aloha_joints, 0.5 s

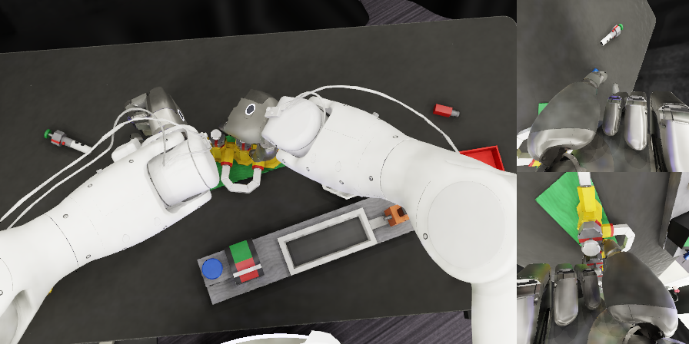R joints 102 -5 -58 66 -68 -11 2, 522 2 69, 0 1 -100, -85 -53 0, 30, tips -49 -79 199, -47 -118 198, -28 -76 99, -8 -78 92, 10 -84 81. L joints 79 -25 -14 78 -129 51 -34, 559 195 113, 23 76 -61, 96 -28 1, 23, tips -42 83 198, -40 113 198, -19 77 101, 2 79 94, 19 86 84. Camera 241 7 956, 25 -2 -97, -10 -100 0
[1.370, -0.438, -0.236, 1.355, -2.244, 0.892, -0.590, 0.24, -0.042, 0.083, 0.198, -0.040, 0.113, 0.198, -0.019, 0.077, 0.101, 0.002, 0.079, 0.094, 0.019, 0.086, 0.084, 1.782, -0.081, -1.013, 1.156, -1.192, -0.193, 0.042, 0.31, -0.049, -0.079, 0.199, -0.047, -0.118, 0.198, -0.028, -0.076, 0.099, -0.008, -0.078, 0.092, 0.010, -0.084, 0.081]

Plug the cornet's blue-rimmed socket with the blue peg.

[1.298, -0.499, -0.123, 1.230, -2.167, 0.658, -0.317, 0.27, -0.042, 0.084, 0.198, -0.040, 0.113, 0.197, -0.019, 0.077, 0.101, 0.002, 0.079, 0.094, 0.019, 0.086, 0.084, 1.782, -0.081, -1.013, 1.156, -1.192, -0.193, 0.042, 0.00, -0.049, -0.079, 0.199, -0.047, -0.117, 0.198, -0.028, -0.076, 0.099, -0.008, -0.078, 0.092, 0.010, -0.084, 0.081]
